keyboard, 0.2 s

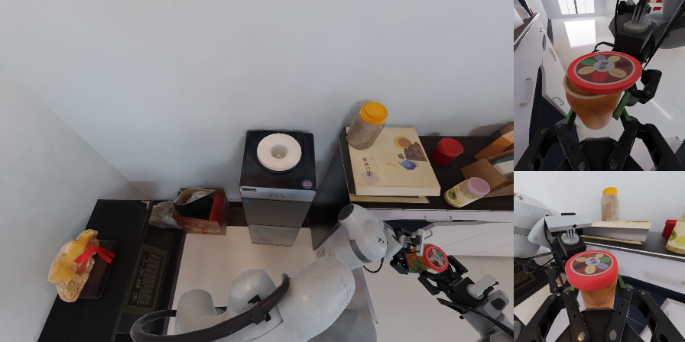R 540 837 146, -47 13 87, 88 -1 48, 71. L 538 880 142, 80 48 -35, -40 -1 -92, 86. Camera 1305, -3 86 51, 100 4 0

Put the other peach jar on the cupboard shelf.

R> w2 x40 L> a19 r10 w9 i1 j2
